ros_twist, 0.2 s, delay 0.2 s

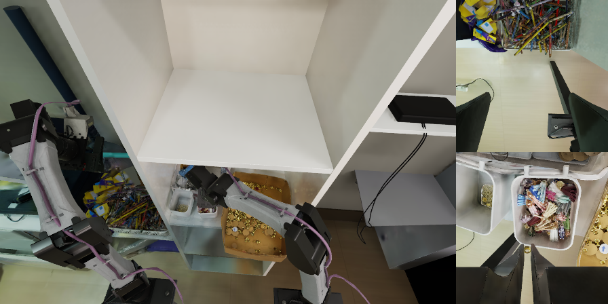R 279 101 152, 45 27 -85, 14 -96 -23, 7. L 273 447 351, 50 3 -86, 0 -100 -3, 87. Camera -93 0 899, 64 3 -77, 7 -100 2

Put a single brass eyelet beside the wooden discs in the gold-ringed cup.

right_twist: {linear: {x: 0.004, y: 0.124, z: -0.001}, angular: {x: 0.17, y: 0.07, z: -0.25}}
right_gripper: {position: 0.001}
left_twist: {linear: {x: 0.000, y: 0.000, z: 0.000}, angular: {x: 0.00, y: 0.00, z: 0.00}}
left_gripper: {position: 0.087}
